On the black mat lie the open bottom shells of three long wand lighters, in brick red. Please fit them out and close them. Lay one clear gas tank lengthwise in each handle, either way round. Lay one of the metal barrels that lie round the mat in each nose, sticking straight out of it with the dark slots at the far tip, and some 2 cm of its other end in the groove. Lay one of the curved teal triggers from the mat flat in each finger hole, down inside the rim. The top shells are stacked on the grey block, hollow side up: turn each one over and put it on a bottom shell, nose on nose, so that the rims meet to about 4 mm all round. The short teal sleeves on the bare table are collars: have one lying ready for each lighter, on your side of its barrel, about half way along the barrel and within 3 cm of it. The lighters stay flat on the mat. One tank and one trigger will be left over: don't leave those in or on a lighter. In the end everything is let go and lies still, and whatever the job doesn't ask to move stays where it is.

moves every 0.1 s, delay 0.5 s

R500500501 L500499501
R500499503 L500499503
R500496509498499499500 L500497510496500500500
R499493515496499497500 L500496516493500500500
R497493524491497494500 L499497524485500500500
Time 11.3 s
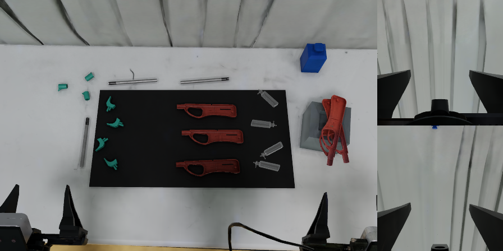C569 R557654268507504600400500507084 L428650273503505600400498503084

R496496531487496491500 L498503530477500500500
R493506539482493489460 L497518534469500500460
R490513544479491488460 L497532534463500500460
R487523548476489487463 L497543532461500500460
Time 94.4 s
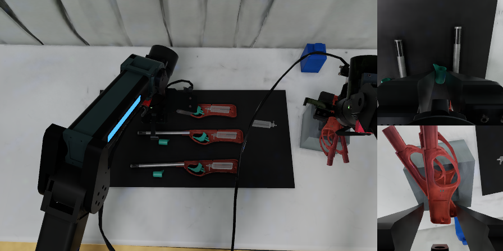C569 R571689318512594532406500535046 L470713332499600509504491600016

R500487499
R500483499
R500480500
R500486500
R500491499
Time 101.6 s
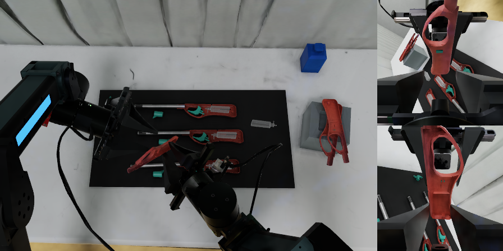C569 R477675297443525578545430555030 L471674302589540478455571446045

hold
hold
hold
L504500495
L508501491501500501500
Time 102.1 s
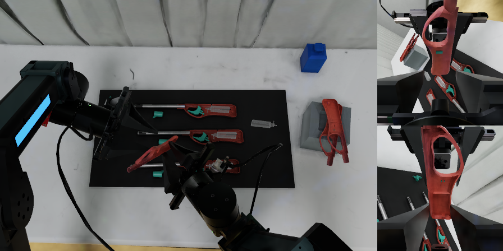C569 R477674297443524578546430555030 L471674301589540479455571447045

L510501491
L511501493
L507500496
L504500499
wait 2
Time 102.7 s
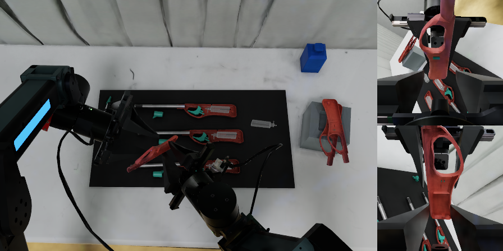C569 R477674297443524578546430555030 L473674298589541479454571446045

hold
hold
L500500501501499499473
L500500501500499500473
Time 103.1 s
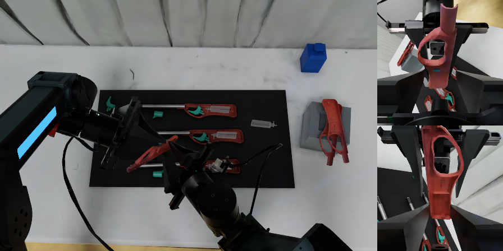C569 R477674297443524578546430555030 L475674296588541478454571447045

L500500501500500500485
L499500501500500500490
L499501501500500500490
L499501500500500500490
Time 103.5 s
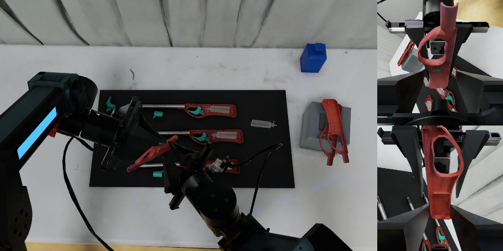C569 R477674297443524578546430555030 L475674297589541479454571447034

hold
hold
hold
hold
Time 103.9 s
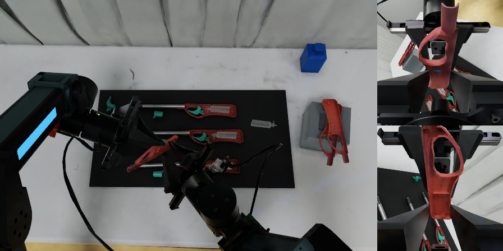C569 R477674297443524578546430555030 L475673297589541479454572447029

hold
hold
R500500500500500500517
R500500500500500500517
R500500500500500500512
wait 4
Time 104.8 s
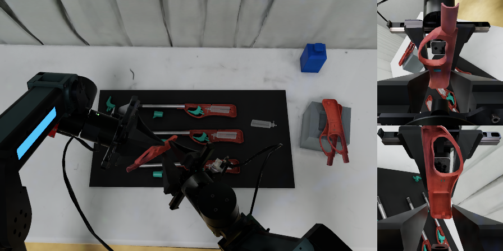C569 R477674297443524578546430555044 L475673297589541480455572447029

R502500499 L499500501
R503500498 L497500503
R510500495 L494503508503502500490
R516499492 L490506513506504501490
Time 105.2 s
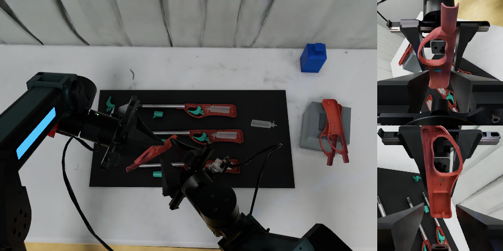C569 R477674297443524578546430555046 L475674297589541479455572447029

R533499495504500487500 L500514510520515502490
R546498500507499474500 L511520506533525503490
R555502507507498460500 L521524502541531503490
R556508510506495452500 L525525500543532502490
R555510512502491449500 L526527501544532502490
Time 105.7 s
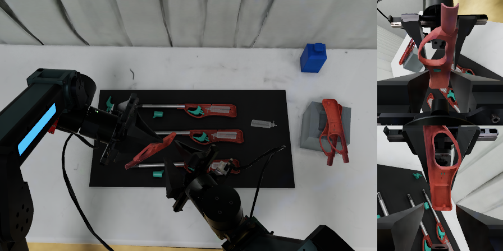C569 R480675295444525579546431555046 L474674299588542479454573450029

R555510513500489449500 L527527502544531502490
R555510514497486451500 L528526503545531502490
R556511514494483452500 L530526504545531502490
R556509515491480455500 L531528504545531502490
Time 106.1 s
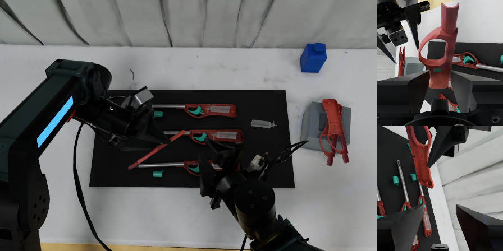C569 R500673297456538581513413548046 L481682301578556472443582507029

R555509515489478458500 L532528505545531501490
R556511515487475462500 L531527506542529501490
R556511516485473464500 L529525506539526501490
R556511517483471468500 L520519507527517500490
